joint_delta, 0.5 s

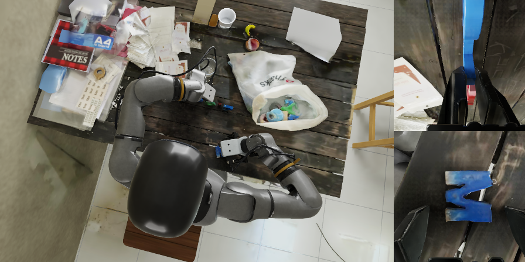R joints -22 -74 47 -27 9 6 62, 139 -121 13, -21 44 -87, 92 40 -2, 74. L joints -98 25 -104 14 -31 66 -62, 300 85 39, 0 26 -96, -100 0 0, 9. Camera 60 -26 800, 15 4 -99, 26 -97 0

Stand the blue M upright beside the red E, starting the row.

R501502500503496500495426 L502500500502500497500524
